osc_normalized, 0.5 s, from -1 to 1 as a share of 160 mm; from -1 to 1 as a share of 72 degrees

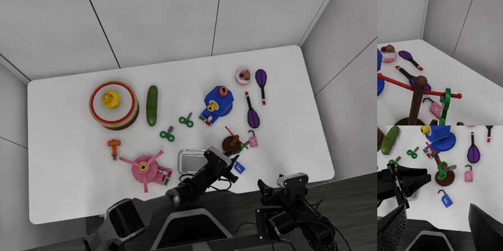R 131 -262 268, 68 24 -69, 11 -97 -22, 65. L 244 -182 142, 49 -78 -40, -79 -59 18, 18. Camera 65 2 1257, 27 -3 -96, -13 -99 0

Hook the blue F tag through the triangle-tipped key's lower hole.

[0.173, 0.152, -0.521, 0.319, 0.378, -0.424, 0.12, -0.305, 0.539, 0.165, 0.172, 0.278, -0.064, 0.63]
